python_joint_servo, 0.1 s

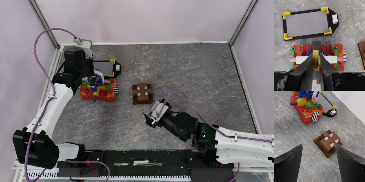R joints 74 51 32 10 26 -15, 164 -21 240, 67 73 -13, 73 -60 33, 60. L joints -10 74 65 -24 -3 -1, 379 247 241, 84 -9 -53, -12 -99 -2, 9. Camera -172 6 956, 50 3 -86, 1 -100 -3
right.servo_j([1.299, 0.889, 0.560, 0.168, 0.460, -0.264])
right.gripper.move(0.060)
left.servo_j([-0.176, 1.290, 1.140, -0.419, -0.056, -0.018])
left.gripper.move(0.009)

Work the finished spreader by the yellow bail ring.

left.servo_j([-0.164, 1.273, 1.071, -0.322, -0.052, -0.024])
left.gripper.move(0.000)
